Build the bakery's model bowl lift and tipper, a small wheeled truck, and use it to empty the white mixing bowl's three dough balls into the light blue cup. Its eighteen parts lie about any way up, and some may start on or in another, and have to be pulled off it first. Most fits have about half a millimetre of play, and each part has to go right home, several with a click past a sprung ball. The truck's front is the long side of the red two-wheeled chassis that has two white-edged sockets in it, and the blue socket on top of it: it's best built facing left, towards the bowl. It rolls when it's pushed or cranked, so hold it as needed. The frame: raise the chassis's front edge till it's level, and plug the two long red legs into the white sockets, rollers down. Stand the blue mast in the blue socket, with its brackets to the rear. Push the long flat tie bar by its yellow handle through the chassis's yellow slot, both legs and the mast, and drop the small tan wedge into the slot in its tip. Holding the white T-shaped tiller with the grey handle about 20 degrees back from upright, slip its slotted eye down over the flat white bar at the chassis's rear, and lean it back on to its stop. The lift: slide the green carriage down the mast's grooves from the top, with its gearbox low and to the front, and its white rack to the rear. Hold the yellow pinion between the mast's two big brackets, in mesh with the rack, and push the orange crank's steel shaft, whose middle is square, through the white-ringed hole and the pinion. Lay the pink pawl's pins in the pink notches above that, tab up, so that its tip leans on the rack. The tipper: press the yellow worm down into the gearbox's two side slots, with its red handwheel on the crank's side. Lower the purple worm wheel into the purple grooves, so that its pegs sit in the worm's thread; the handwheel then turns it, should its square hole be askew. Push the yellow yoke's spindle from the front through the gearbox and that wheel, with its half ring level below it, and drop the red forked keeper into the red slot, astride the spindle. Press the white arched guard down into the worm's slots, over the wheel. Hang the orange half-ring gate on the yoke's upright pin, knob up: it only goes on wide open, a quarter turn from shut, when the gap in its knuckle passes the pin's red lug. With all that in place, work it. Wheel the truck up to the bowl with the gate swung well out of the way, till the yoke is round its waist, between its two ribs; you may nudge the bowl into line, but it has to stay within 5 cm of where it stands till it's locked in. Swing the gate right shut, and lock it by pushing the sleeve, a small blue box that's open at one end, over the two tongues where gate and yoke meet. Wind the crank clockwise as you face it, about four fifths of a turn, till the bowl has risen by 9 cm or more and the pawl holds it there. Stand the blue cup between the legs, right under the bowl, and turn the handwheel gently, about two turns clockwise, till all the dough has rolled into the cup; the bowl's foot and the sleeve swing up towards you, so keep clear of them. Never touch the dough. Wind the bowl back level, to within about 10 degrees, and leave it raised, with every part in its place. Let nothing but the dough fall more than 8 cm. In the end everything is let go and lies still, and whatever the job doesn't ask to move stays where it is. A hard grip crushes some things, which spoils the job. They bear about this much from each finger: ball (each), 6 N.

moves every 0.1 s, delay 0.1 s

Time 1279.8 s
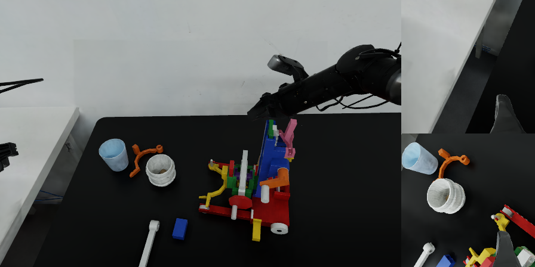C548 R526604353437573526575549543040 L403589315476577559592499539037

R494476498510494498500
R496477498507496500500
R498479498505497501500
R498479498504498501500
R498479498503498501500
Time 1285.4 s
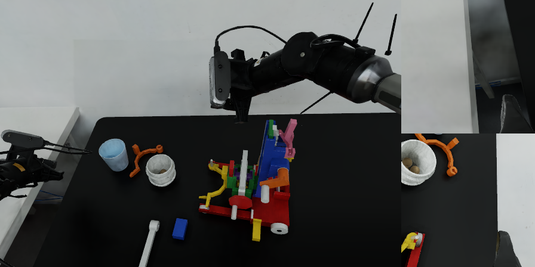C548 R504590355446568550500441581040 L395633346493565575596524488028

L527524505501514493500
L531523504502514492500
L535523503502515491500
L532520502502513492500
L536519500502515492500
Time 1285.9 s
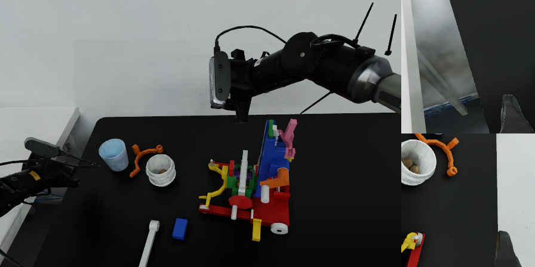C548 R504590355446568550500441581040 L406641348514562577594516470028

L540519500502516492500
L538516499502515493500
L541515498502515492500
L541513497503515492500
L540512496503514492500
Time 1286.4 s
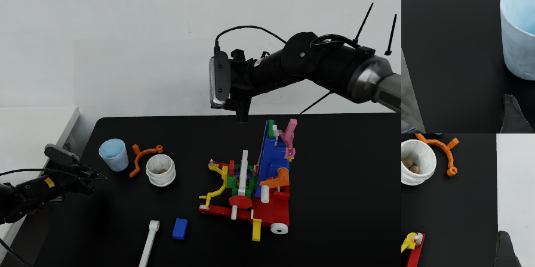C548 R504590355446568550500441581040 L419647348534557575589507455028

L528509497502510495500
L524507496501508496500
L522507495501508496500
L523507495501508496500
L521506495501507496500
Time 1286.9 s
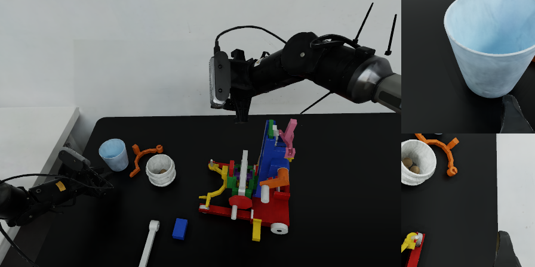C548 R504590355446568550500441581040 L428648347546551572583503445028

L518506495500506497500
L516506495500506497500
L516506495500506497500
L516506495500505497500
L515505496500505497500
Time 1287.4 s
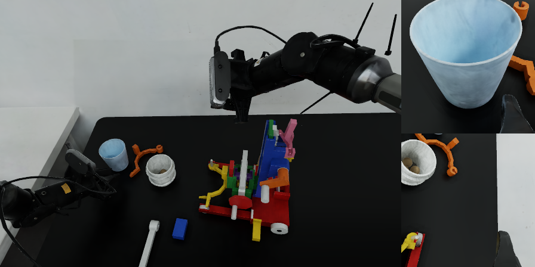C548 R504590355446568550500441581040 L433649346552548570580500440028

L512505496500504498500
L509504496500503499500
L507504497
L506504497
L506504497
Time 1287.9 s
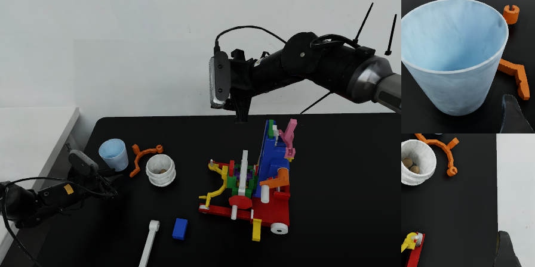C548 R504590355446568550500441581040 L435649346555547569578500438028

L505504497
L504504497
L503503498
L502502499
hold
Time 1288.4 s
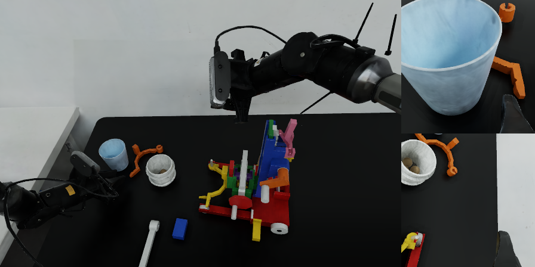C548 R504590355446568550500441581040 L436650345556547568578499437028

hold
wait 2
L506505507
L512508513
L513509518
L508507519
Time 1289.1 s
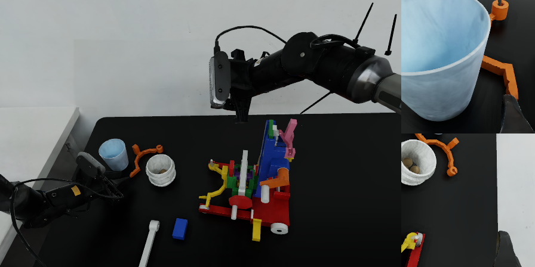C548 R504590355446568550500441581040 L440653346557547567576498436028

L504506517
L502505515
L501505514
L500505513
L499505512
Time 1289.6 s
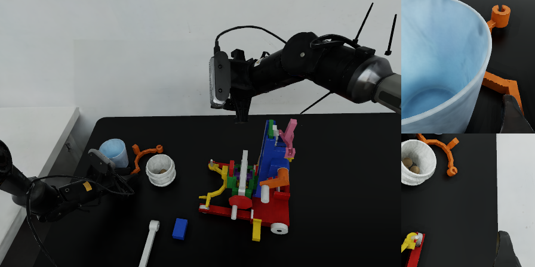C548 R504590355446568550500441581040 L444655350558546567576498435028

L498504509
L498503510
L498503510
L497503510
L496502507
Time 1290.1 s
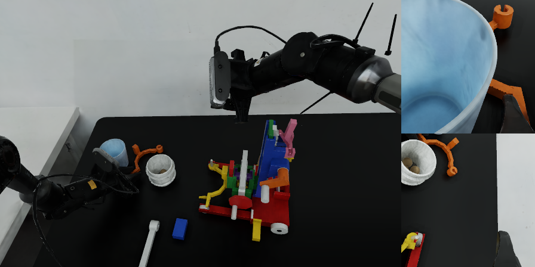C548 R504590355446568550500441581040 L446656352558546567576498435028

L495501506
L495500506
L495500506
L495500505
L496500504
L498500503
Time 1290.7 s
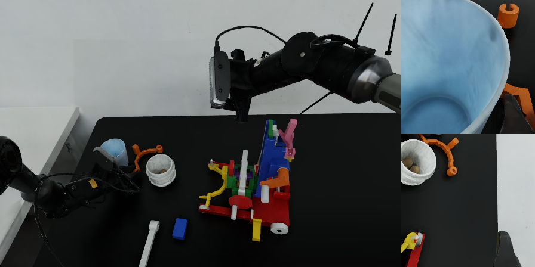C548 R504590355446568550500441581040 L445657353557547568577499436028

L499499502
hold
hold
hold
L500499500500500499472
L500500500500500499472
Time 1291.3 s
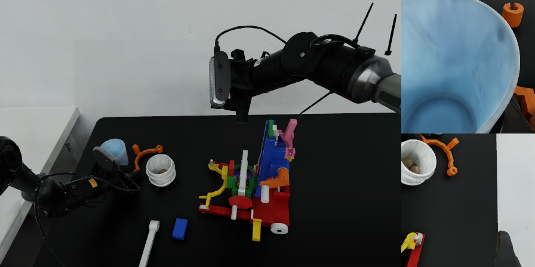C548 R504590355446568550500441581040 L445657354556547568577499437021

L500500500500500499486
L500500500500500499493
L500500500500500499493
L500500500500500499493
L500491500
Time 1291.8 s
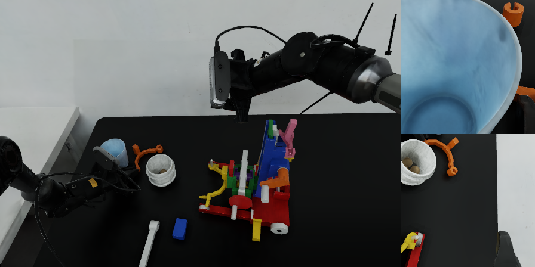C548 R504590355446568550500441581040 L445657354556547568577499437007

L500482499
L500475499
L500470499
L500480497
L500490496
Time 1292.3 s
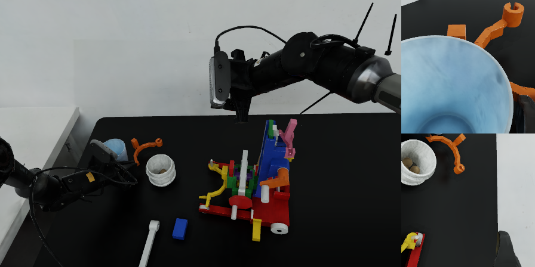C548 R504590355446568550500441581040 L445650355557546568577499436007

L500497496
L499499496
L499499496
L500499497
hold
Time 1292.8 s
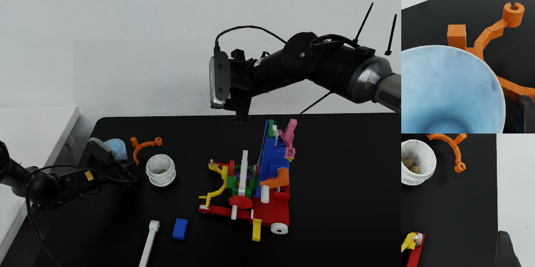C548 R504590355446568550500441581040 L445649354557547568577498436007

hold
hold
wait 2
L502480507506500503493
L506460514512500506493
L510445518517500508493
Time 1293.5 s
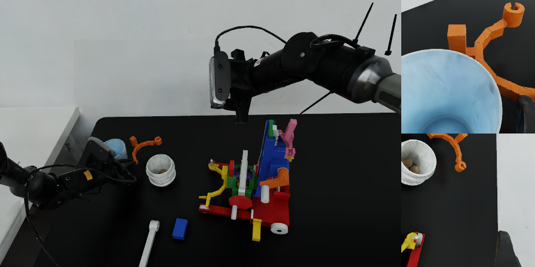C548 R504590355446568550500441581040 L445646355556546569577501437007

L515439518519500508493
L519440514519499508493
L521441510518499507493
L526444505518499506493
L530446500518499506493
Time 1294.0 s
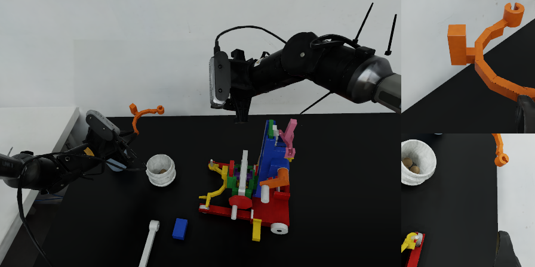C548 R504590355446568550500441581040 L451622361551533579576526440007

L538454493517499506493
L544460487517499506493
L543477481513499506493
L538490479509498507493
L531497480507498506493
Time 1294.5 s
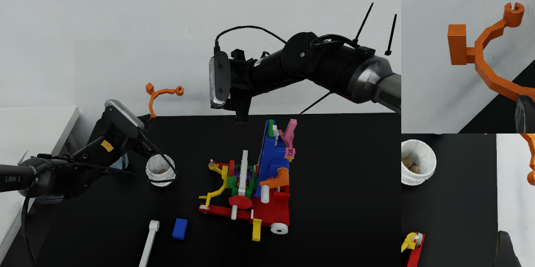C548 R504590355446568550500441581040 L467607356549520585572545447007

L521497487505498504493
L515494488505498503493
L512491488505498503493
L512491488505498503493
L510492489505499502493
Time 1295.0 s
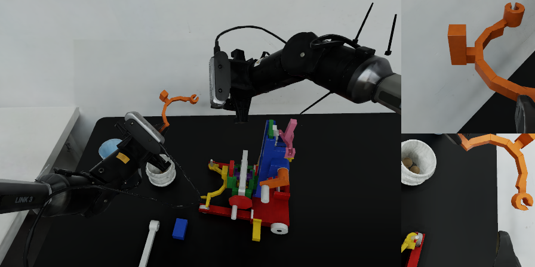C548 R504590355446568550500441581040 L475608349546520587569553451007

L508493491504499502493
L507493493504499501493
L508492494504499501493
L507493494504499501493
L507493494504499501493
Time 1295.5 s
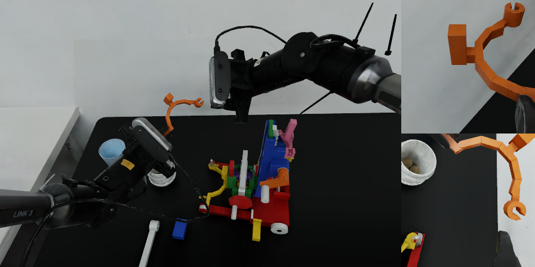C548 R504590355446568550500441581040 L477607345544520588567558453007

L506493496504499501493
L504493498503500500493
L503493500503500499493
L502494500
L502495500
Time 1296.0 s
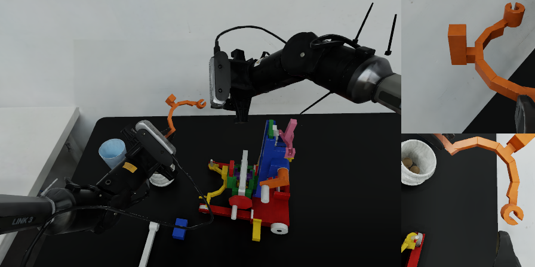C548 R504590355446568550500441581040 L478606343543519588566560455007

L502495501
L502495501
L502497501
L501498501
hold
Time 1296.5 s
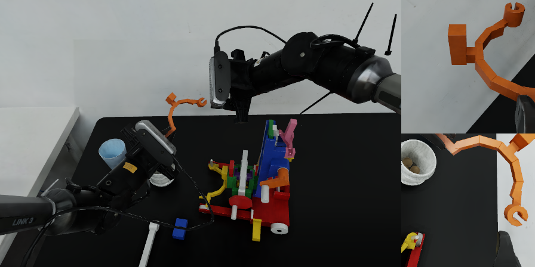C548 R504590355446568550500441581040 L479605343544517588567560455007

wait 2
R495505504
R490510508
R486514511500500501500
R485513512
R488507509
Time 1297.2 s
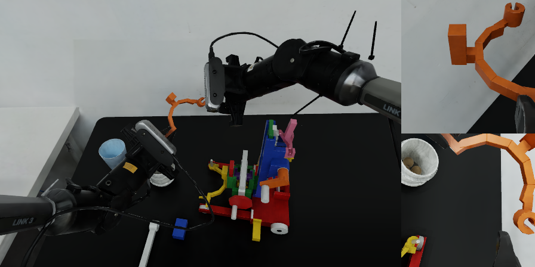C548 R501594356447569549500442582040 L479605343544517588567560456007

R490503508
R491502508
R492501508
R492502507
R492501507
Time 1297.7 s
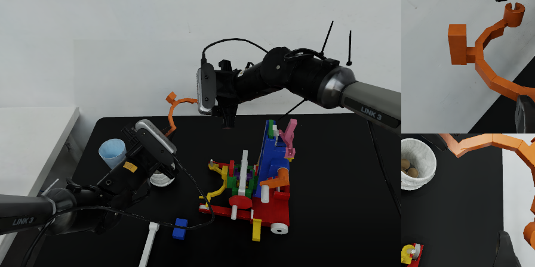C548 R498598359446569549500442581040 L479605343544517588567560456007

R494499505
R495499505
R495500506
R495499506
R496498504
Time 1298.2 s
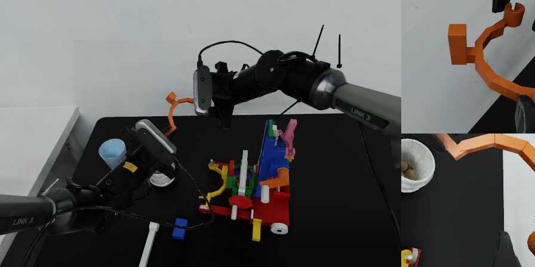C548 R496600360446569549499442581040 L479605343544517588567560456008

R498496503
R498495502
R498495502
R499495502
R499496502
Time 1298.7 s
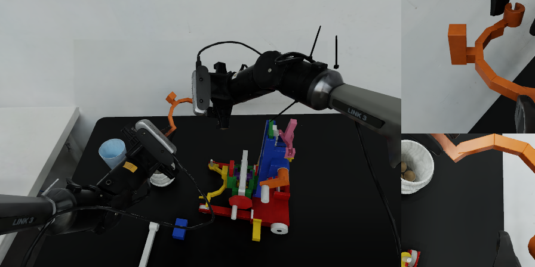C548 R495600361446568549500442581040 L479605343544517588567560456008

R500498502
hold
hold
hold
hold
R500500500499500500460
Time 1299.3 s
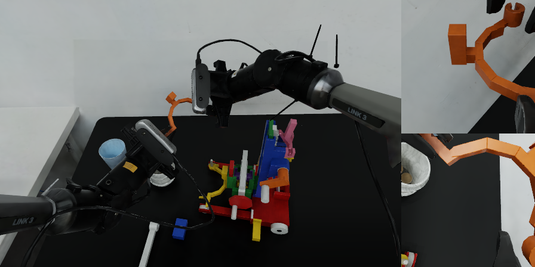C548 R495599361446568550501441581040 L479605343544517588567560456008

R500500500500500500460
R500500500500500500475
R501501499499500500481
R501501499499500500481
R501501499500500500481
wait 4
L500500500500500500515
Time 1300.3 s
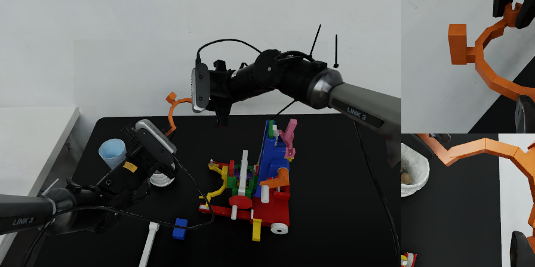C548 R495599361446568550501441581020 L479605344544517588567560456008

L501500500500500500515
L501500500500500500511
R499497501
R499496501 L497500492
R499496501 L495499487
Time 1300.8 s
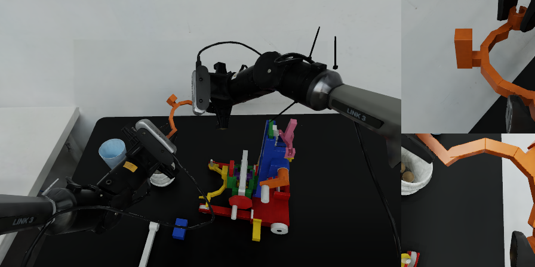C548 R495600361446568549500442581020 L479605344544517588567560456021

R499496501 L493498483
R499496501 L494499486
R499497501 L495500488
L495501489
L495501488
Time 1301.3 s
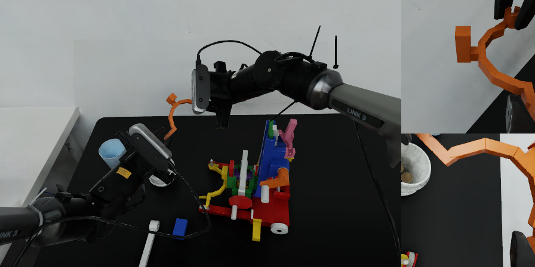C548 R495600361446568550501441581020 L477604339544516588567560456021

L495500488
L495500489
L495500489
L496502491
L497503493
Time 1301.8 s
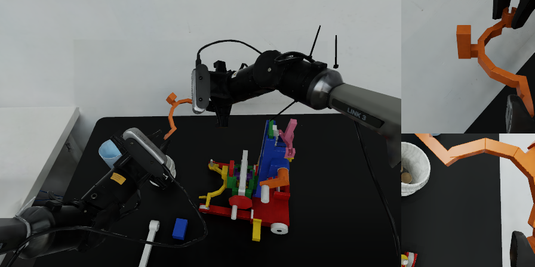C548 R495599361446568550501441581020 L476603336544516589567560456021

L498503495
L498502496
L498502496
L498503496
L499502497
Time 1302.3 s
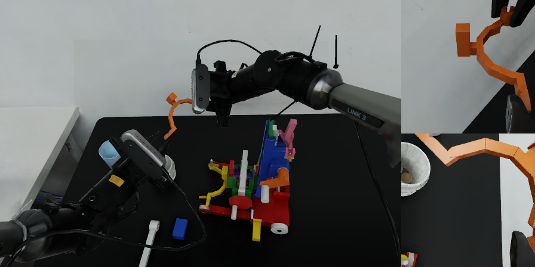C548 R495599361446568550501441581020 L475603335544516588567560456021

hold
hold
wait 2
L501512499492500498500
L503523497484499497500
L502532495478498495513
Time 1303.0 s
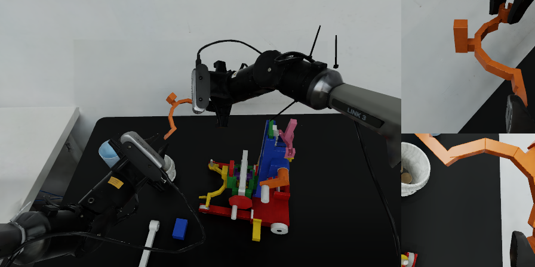C548 R495599361446568550501441581020 L475604334543519588567558454021

L503534493475497495513
L502531492476496495507
L502530491476495495500
L500528489476494495500
L499527488476493496500
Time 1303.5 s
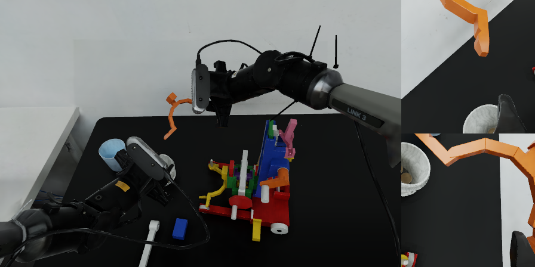C548 R495599361446568550501441581020 L475617330541544580573537442034

R498508497493504501490 L498525486476492496500
R496515495487508502490 L497525484476491497500
R496522492482511501490 L496524481476490497500
R496526490480511500490 L495523480476490498500
R498526490480512499490 L494521478477490499500
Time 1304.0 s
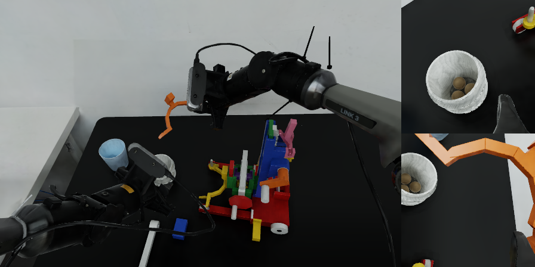C548 R494602360448572546510452587020 L473627323534566567581516443034

R499525490481513499490 L494520477477489499500
R501523491482514498490 L493519475477489500500
R502522491482515498490 L493518474477488501500
R504521492483516497490 L491518473478488503500
R505521492484517497490 L489517473478488505500
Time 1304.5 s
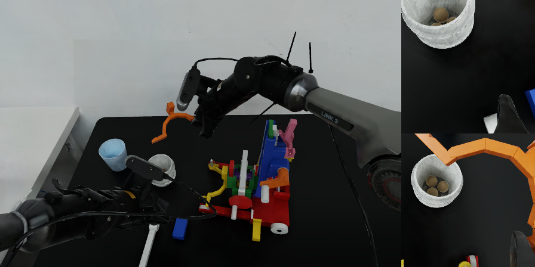C548 R493609356456582536528475593020 L471634314526584548589499455034

R506521493485518496490 L487517472478488506500
R507521493485518495490 L487517470478488507500
R508521494486518495490 L486518468478488507500
R509521494487519495490 L485518467478488508500
R510522495489520494490 L484517467478488509500
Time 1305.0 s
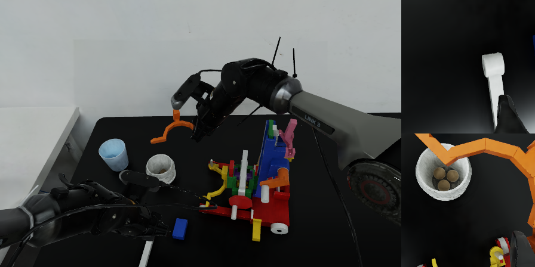C548 R494616353467590528551492586020 L466640303513595527596495471034

R511523495490520494490 L484516466477487510500
R511525496491520494490 L489511476484491508500
R511527497491520494490 L494506486490495505500
R511530498493519494490 L497503494495498503500
R510530499494516494490 L498502498497500502500
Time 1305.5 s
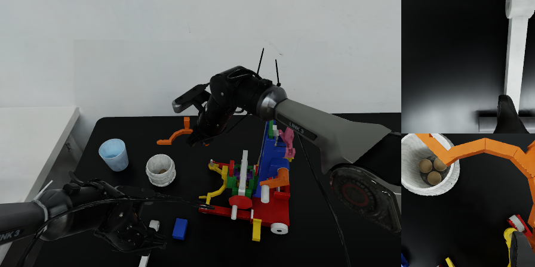C548 R496624352480595524573498568020 L462644294503600509599499483034

R509528499496513494490 L499502498497500502500
R508524499497509495490 L499502498497500502500
R507520499498505496490 L499501498
R505517499499502497490 L498501498
R504516500
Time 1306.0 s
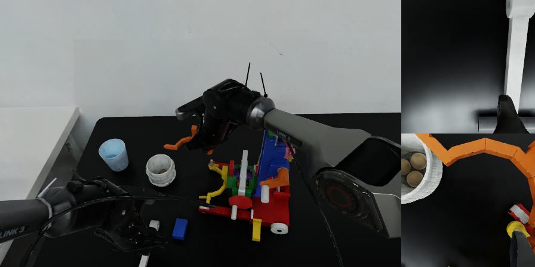C548 R498632352488597522583498556020 L462644294502600508599499484034

R503513500
R503513500
R503514500
R503515500
R504515500
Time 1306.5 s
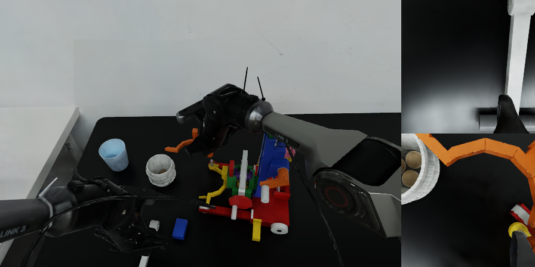C548 R498635352488597522583498555020 L462644294502600507599500484034

R504512500
R504509500
R504507500
R504507500
R503506500
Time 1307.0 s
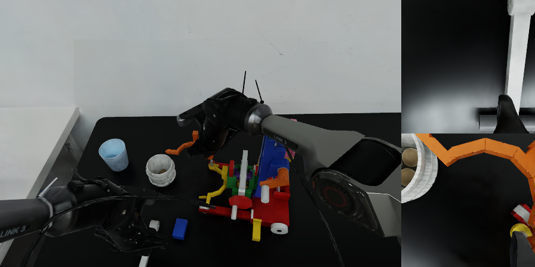C548 R498637352489597522583497555020 L462644294502600507599500484034

R502504500
R501502500
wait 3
R501502500
R501503500
R501504501
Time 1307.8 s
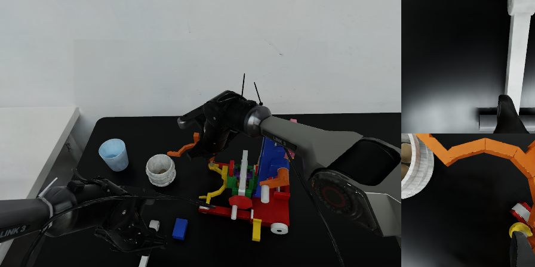C548 R499639352490597522583496556020 L462644294502600507599500484034

R501505501
R501505501
R501506500
R500505500
R500505501
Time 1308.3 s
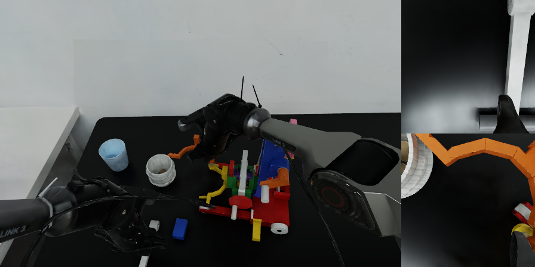C548 R499641352490597522583496556020 L462644294502600507599500484034

R501507501
R501508501
R501507500
R501509500
R501512500
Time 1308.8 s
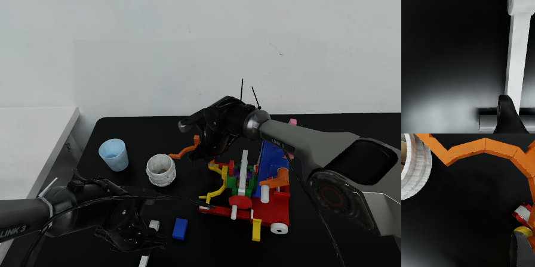C548 R499642352489597522583496556020 L462644294502600507599500484034

R501511499
R501513499
R502515499
R502517498
R503519498
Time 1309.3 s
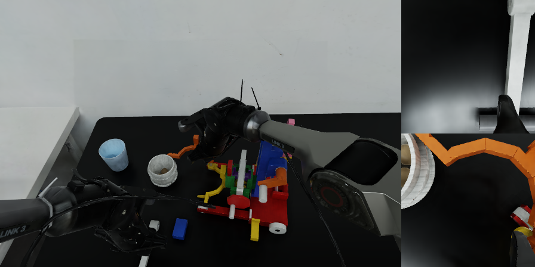C548 R498642353488597524583496556020 L462644294502600507599500484034

R504521497497499498490
R504523496497498497490
R506524493496498496490
R506526492495498496490
R507527491495498496490
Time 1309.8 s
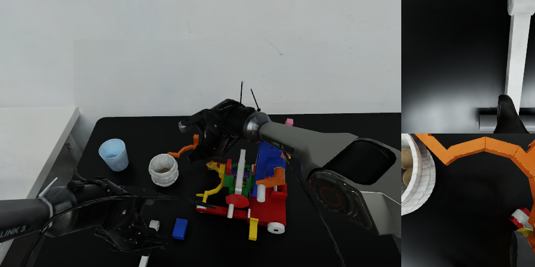C548 R498643353488596524583497555020 L462644294502600507599500484034

R508527490494498495490
R508527490494498495490
R500500500500500500490
hold
R501503499
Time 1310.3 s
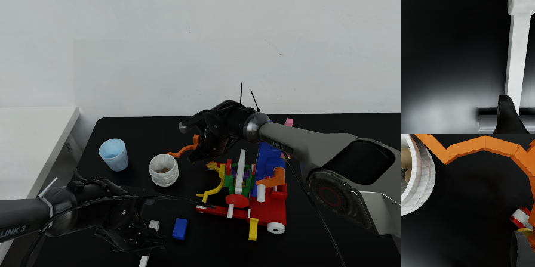C548 R498644353488596524583497555020 L462644294502600507599500484034

R501503499
R501503499
R501503499
R501504499497500497490
R500505499495501495490
R500505498493501494490
R501506498492501493490
R501510497494500494490
R502513496495499495490
